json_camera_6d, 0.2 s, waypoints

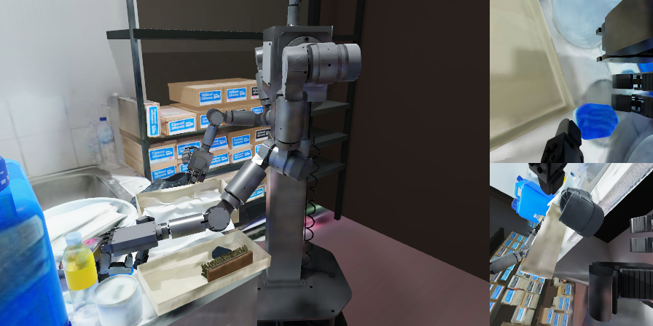R -244 49 1432, -17 34 -93, -14 -94 -32, 113, tips -60 -33 151, -97 -161 147, -73 -182 144, -6 -90 64. L -320 288 853, -5 91 42, -74 25 -63, 61, tips -57 76 133, -68 144 128, -47 171 130, -11 105 32. Base. Camera 581, 0 -94 -34
{"right": {"position": [-0.244, 0.049, 1.432], "rotation": [0.976, -0.081, -0.204, -0.145, -0.936, -0.320], "gripper": 0.113, "thumb": [-0.060, -0.033, 0.151], "index": [-0.097, -0.161, 0.147], "middle": [-0.073, -0.182, 0.144], "ring": [-0.006, -0.090, 0.064]}, "left": {"position": [-0.320, 0.288, 0.853], "rotation": [0.676, 0.337, -0.656, -0.736, 0.248, -0.630], "gripper": 0.061, "thumb": [-0.057, 0.076, 0.133], "index": [-0.068, 0.144, 0.128], "middle": [-0.047, 0.171, 0.130], "ring": [-0.011, 0.105, 0.032]}, "base": [0.000, 0.000, 0.000]}

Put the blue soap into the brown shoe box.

{"right": {"position": [-0.244, 0.049, 1.432], "rotation": [0.976, -0.080, -0.204, -0.144, -0.937, -0.319], "gripper": 0.113, "thumb": [-0.060, -0.034, 0.151], "index": [-0.097, -0.162, 0.147], "middle": [-0.073, -0.182, 0.144], "ring": [-0.006, -0.090, 0.064]}, "left": {"position": [-0.323, 0.288, 0.852], "rotation": [0.676, 0.340, -0.654, -0.735, 0.246, -0.631], "gripper": 0.049, "thumb": [-0.057, 0.076, 0.133], "index": [-0.069, 0.145, 0.128], "middle": [-0.039, 0.153, 0.127], "ring": [-0.011, 0.105, 0.032]}, "base": [0.000, 0.000, 0.000]}
